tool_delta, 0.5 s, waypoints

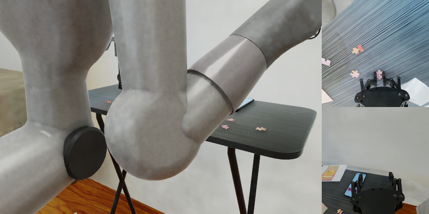R 323 6 691, 30 26 92, 95 2 -32, 70. L -134 224 949, 0 100 0, -42 0 91, 13. Camera 238, 0 28 96, 100 0 0

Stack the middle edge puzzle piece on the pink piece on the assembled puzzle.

L479420479499500443493
